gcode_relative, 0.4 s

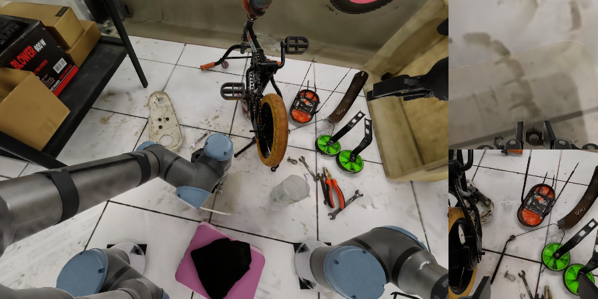R 373 -386 423, 48 2 -87, 1 -100 -2, 88. L 289 9 17, 0 0 -100, 88 -47 0, 24. Camera 67 7 743, 45 -3 -89, -1 -100 3

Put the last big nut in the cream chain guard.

T1 G91 G1 X0.0 Y0.0 Z0.0 A0.0 B0.0 C0.0 S87.6
T2 G91 G1 X0.1 Y-0.1 Z28.9 A0.0 B0.0 C0.0 S0.0
